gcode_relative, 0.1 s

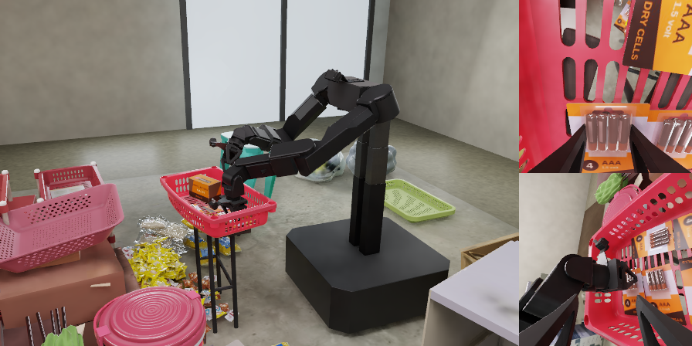R 548 -15 181, 49 74 -45, 14 -58 -80, 59. L 564 119 8, -2 -1 -100, 33 -94 0, 42. Camera 1013 1695 797, -31 -89 -34, -94 33 0

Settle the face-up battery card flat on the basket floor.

T1 G91 G1 X0.0 Y0.0 Z0.0 A0.0 B0.0 C0.0 S59.8
T2 G91 G1 X-4.8 Y2.7 Z5.6 A0.1 B0.4 C-1.6 S30.8
